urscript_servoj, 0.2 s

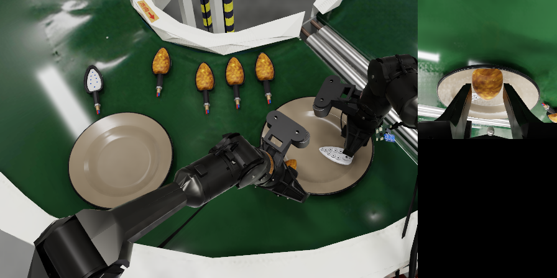R joints 13 117 -93 2 68 -51, 410 -212 52, 5 7 -100, -88 47 -2, 46. L joints -50 110 -86 2 46 -12, 312 -55 80, 30 -31 -90, 64 77 -5, 40. Camera -12 -6 856, 46 10 -88, 4 -99 -10
servoj([0.2237, 2.0378, -1.6304, 0.0432, 1.1946, -0.8965]) # right
rq_move(119) # right
servoj([-0.8793, 1.9240, -1.5048, 0.0434, 0.8029, -0.2045]) # left
rq_move(137) # left

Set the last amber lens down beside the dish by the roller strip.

servoj([0.2828, 2.0288, -1.6046, 0.0461, 1.1971, -0.9002]) # right
rq_move(117) # right
servoj([-0.7960, 1.7303, -1.1051, -0.2215, 0.5067, 0.3426]) # left
rq_move(174) # left
